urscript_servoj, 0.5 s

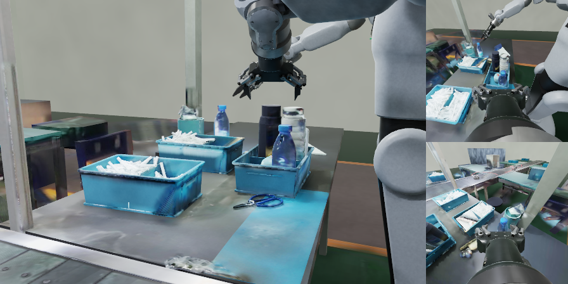R joints -141 -20 81 71 75 -8 -42, 607 -429 229, 58 50 -64, 66 -75 0, 81. L joints 122 -14 -77 -130 -47 27 54, 299 148 274, 17 -75 -64, -98 -21 -1, 100. Camera 52 1022 352, 41 -89 -20, -91 -41 0
servoj([-2.4636, -0.3520, 1.4063, 1.2433, 1.3118, -0.1359, -0.7352]) # right
rq_move(51) # right
servoj([2.1215, -0.2434, -1.3472, -2.2738, -0.8186, 0.4714, 0.9390]) # left
rq_move(4) # left

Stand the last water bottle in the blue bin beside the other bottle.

servoj([-2.4777, -0.3621, 1.4108, 1.2211, 1.3404, -0.1460, -0.6990]) # right
rq_move(50) # right
rq_move(5) # left
